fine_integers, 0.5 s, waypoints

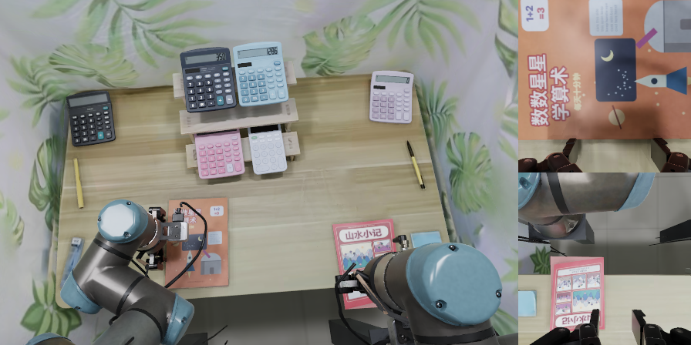R 192 -160 261, 3 0 -100, 2 100 0, 38. L 329 259 7, 0 3 -100, -100 6 0, 79. Camera 192 27 922, 31 -3 -95, -9 -100 0
19217,-15965,26138,259,31124,28,3757,32914,25908,669,-21438,22728,287,7868

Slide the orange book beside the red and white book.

19206,-15956,26159,257,31122,28,3699,32895,21897,668,-21136,23006,284,7909
